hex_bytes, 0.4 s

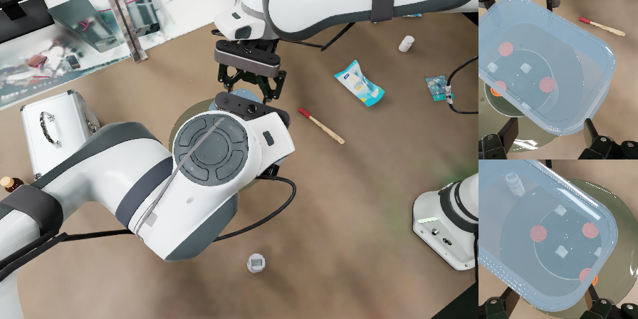R 20 602 408, -14 94 -32, -94 -3 34, 78. L 13 579 248, 11 93 36, 94 2 -35, 77. Camera 880, 1 92 40, 100 -1 0

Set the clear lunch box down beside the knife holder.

77E51E7D180780C7FD1D986CAC58428118047FF1E1
